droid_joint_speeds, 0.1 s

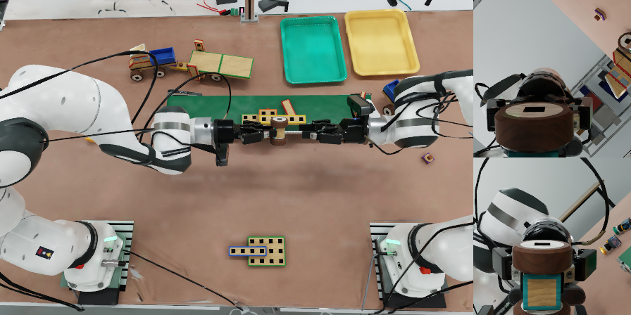R joints 20 3 -3 -158 106 96 -117, 313 -160 251, 0 100 0, 71 0 -71, 54. L joints -19 21 -28 -133 -132 115 -58, 315 -67 250, 0 -100 0, 71 0 -70, 31. Camera -22 4 1024, 31 4 -95, 1 -100 -4

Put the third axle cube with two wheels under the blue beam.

[0.13, 0.08, 0.08, 0.09, 0.20, 0.07, -0.03, 0.40, -0.02, -0.01, 0.00, -0.01, -0.02, 0.05, 0.05, 1.00]
